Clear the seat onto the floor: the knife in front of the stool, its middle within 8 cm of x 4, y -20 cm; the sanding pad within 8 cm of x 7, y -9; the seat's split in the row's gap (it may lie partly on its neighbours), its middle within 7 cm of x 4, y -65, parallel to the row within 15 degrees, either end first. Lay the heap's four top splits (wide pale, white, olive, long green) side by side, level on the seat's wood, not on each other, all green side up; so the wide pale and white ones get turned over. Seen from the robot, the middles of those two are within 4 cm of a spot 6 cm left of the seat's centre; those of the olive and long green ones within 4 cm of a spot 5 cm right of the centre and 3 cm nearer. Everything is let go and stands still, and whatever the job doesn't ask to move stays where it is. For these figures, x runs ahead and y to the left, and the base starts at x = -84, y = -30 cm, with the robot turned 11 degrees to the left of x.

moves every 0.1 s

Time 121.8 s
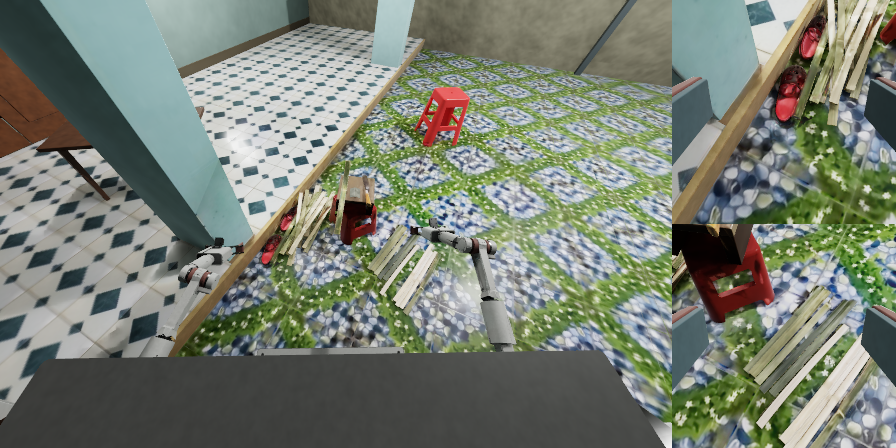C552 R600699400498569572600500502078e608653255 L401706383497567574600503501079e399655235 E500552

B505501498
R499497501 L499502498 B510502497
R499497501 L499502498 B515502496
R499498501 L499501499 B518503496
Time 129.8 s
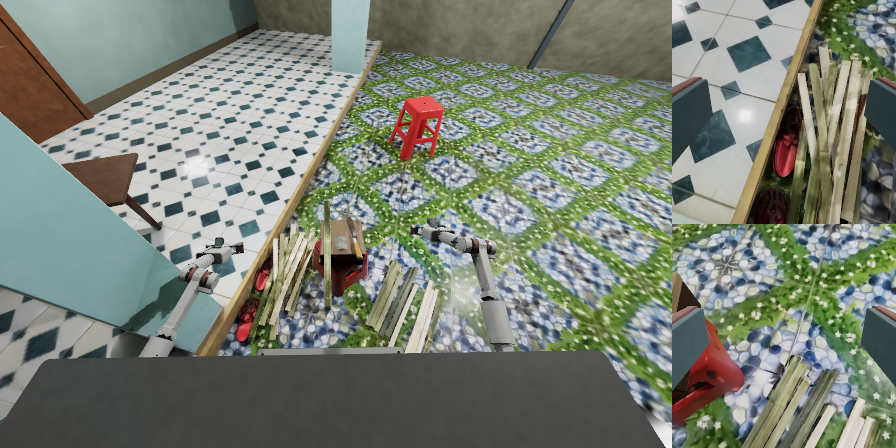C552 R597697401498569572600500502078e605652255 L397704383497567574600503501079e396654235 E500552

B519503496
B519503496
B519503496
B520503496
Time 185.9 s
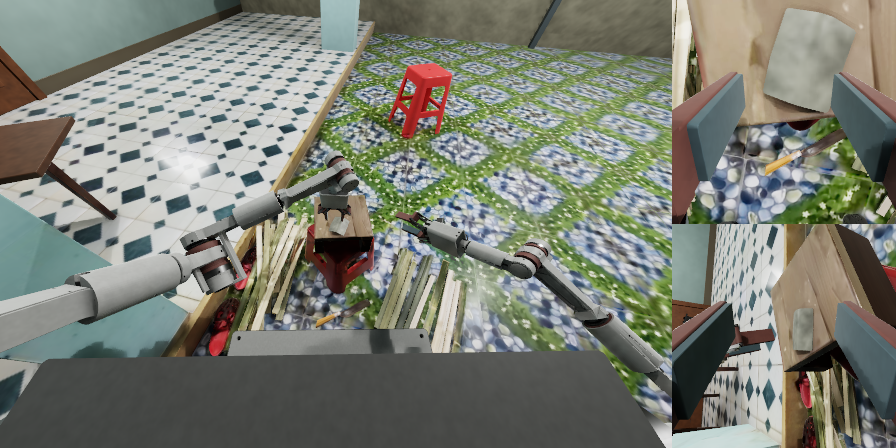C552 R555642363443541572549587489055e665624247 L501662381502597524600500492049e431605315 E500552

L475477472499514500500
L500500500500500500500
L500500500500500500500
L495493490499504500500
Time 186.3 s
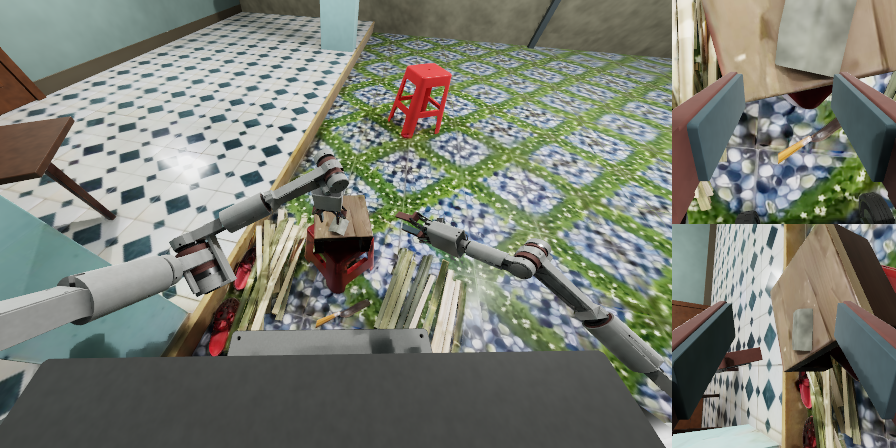C552 R555642363443541572549587489055e665624247 L498659376504597523599500484049e425607315 E500552

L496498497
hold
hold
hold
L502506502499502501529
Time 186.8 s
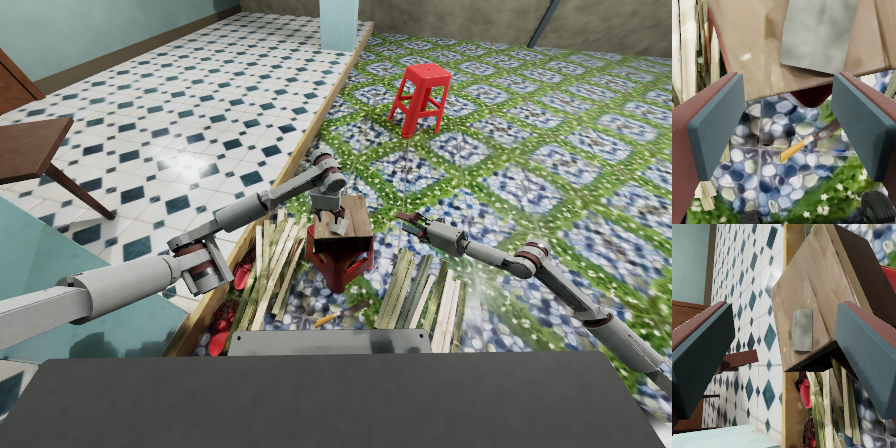C552 R555642363443541572549587489055e665624247 L497659376503597523599500483053e424608315 E500552

L504511504499503501529
L505512504499503500520
L505513504498503500500e510505495
L505513504498503500500e512505494
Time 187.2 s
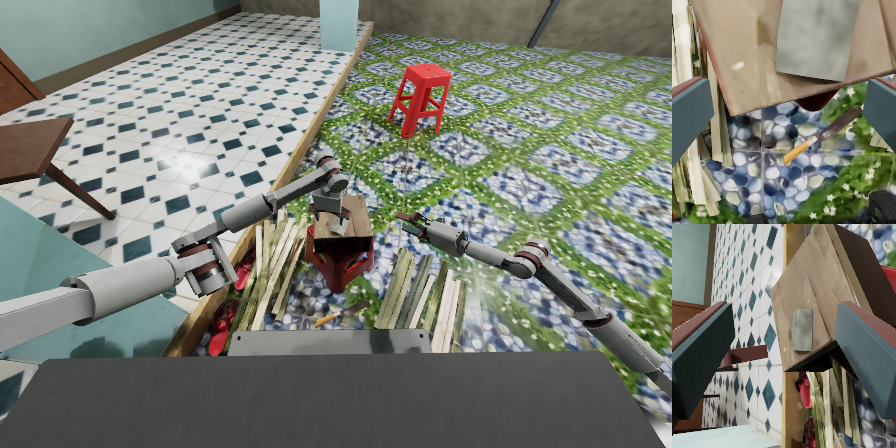C552 R555642363443541572549587489055e665624247 L499664378504598521598501478077e426608314 E500552

L506513503498503500500
L504512503498503501500
L503509503
L504508503499502500500
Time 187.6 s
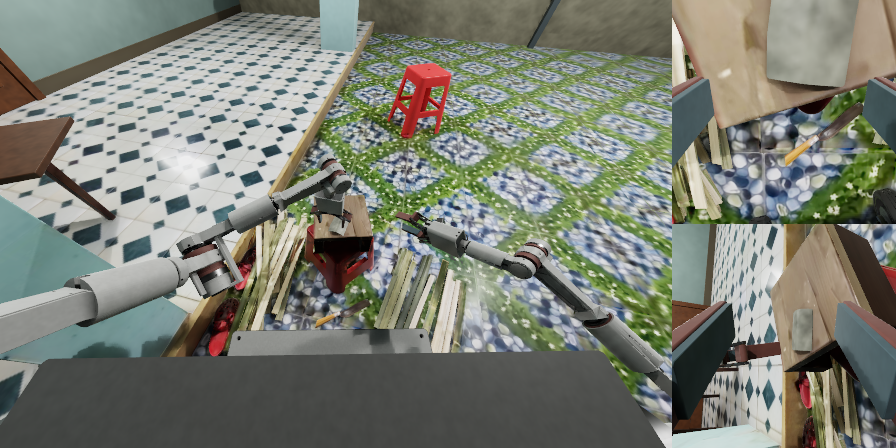C552 R555642363443541572549587489055e665624247 L501669379504598518597501475077e429608314 E500552

L504509502
L503508502499502500500
L503508502
L502507502499502500500
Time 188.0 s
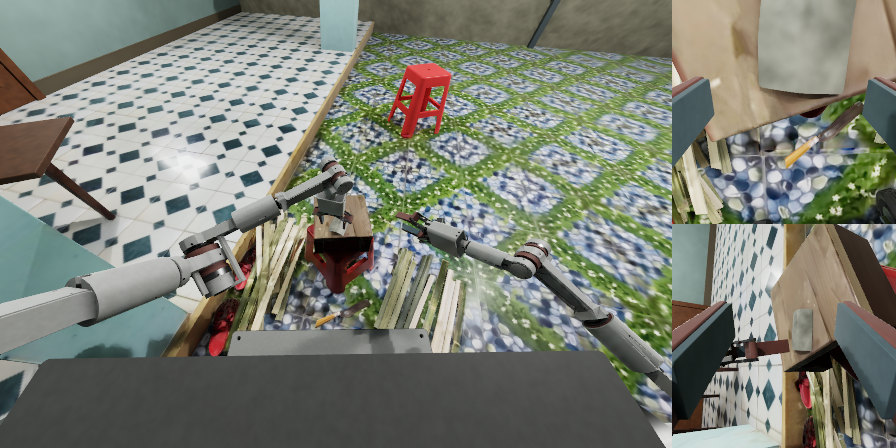C552 R555642363443541572549587489055e665624247 L502672380505598517596500472077e430607314 E500552

L502506502
L502505502499501501500e508501498
L502505501e508501497
L504505500499501500500
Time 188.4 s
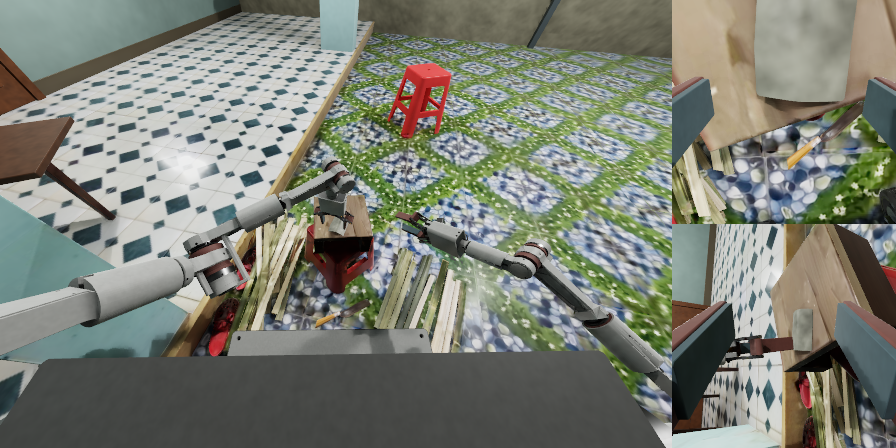C552 R555642363443541572549587489055e665624247 L503674381504599516596501470077e433606313 E500552

L502505501
L502504501500501500500
L502504501
L501504501499501500500
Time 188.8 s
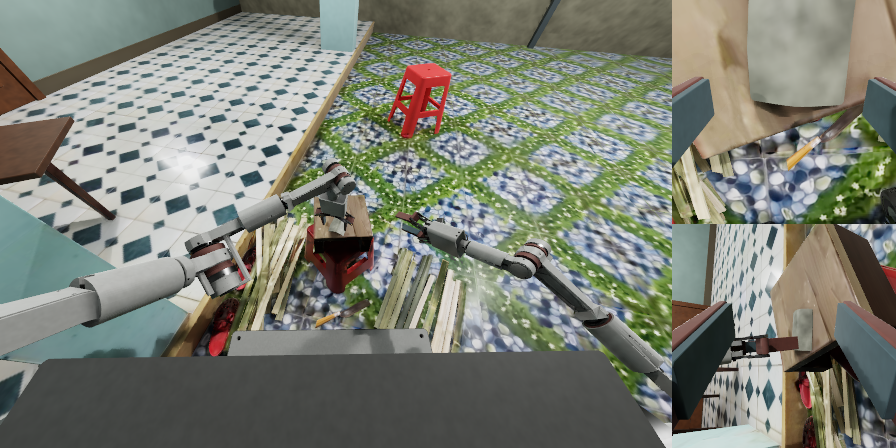C552 R555642363443541572549587489055e665624247 L503675382504599515595500469077e434606313 E500552

L501504501
L502503501500501500500
L502504501
L502504501499501500500
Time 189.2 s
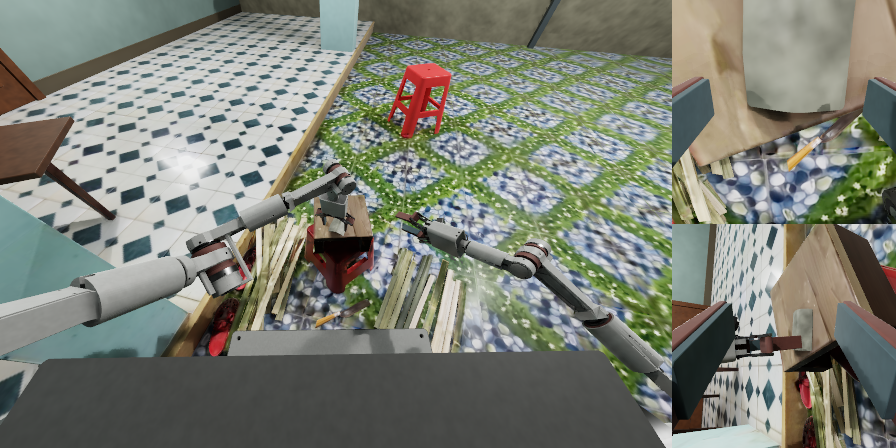C552 R555642363443541572549587489055e665624247 L504677382504599514595500468077e435606313 E500552

L502504501
L502503501500501500500
L501502501
hold
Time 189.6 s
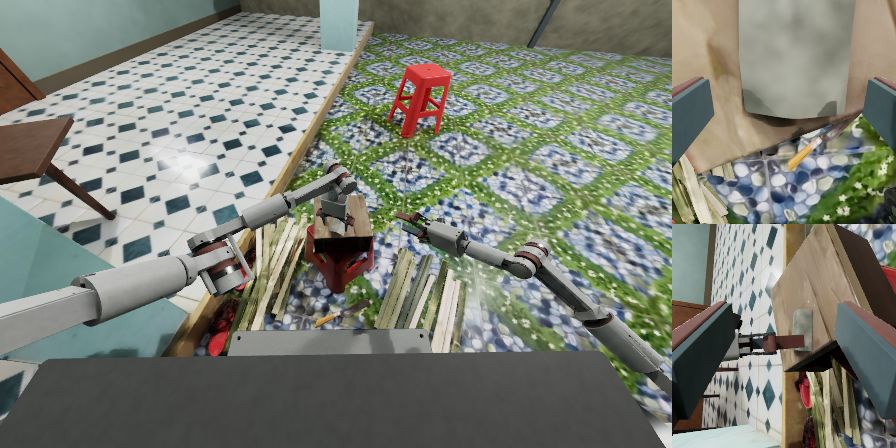C552 R555642363443541572549587489055e665624247 L504678383505599514594500467077e435605314 E500552

hold
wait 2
L501502500500501500496
L501504500
L500505500
